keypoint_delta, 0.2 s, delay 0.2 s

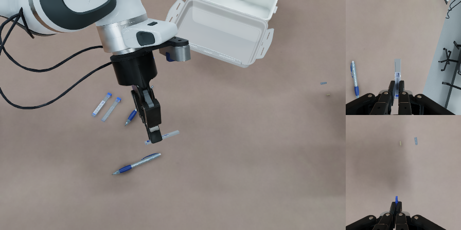R 533 718 437, 2 100 4, -4 -4 100, 3. L -28 626 255, 24 71 -66, 29 -71 -65, 10. Camera 799, 1 90 43, 100 -1 0

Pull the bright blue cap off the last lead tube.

R506542503496499497497500488 L500500500498503503501497497
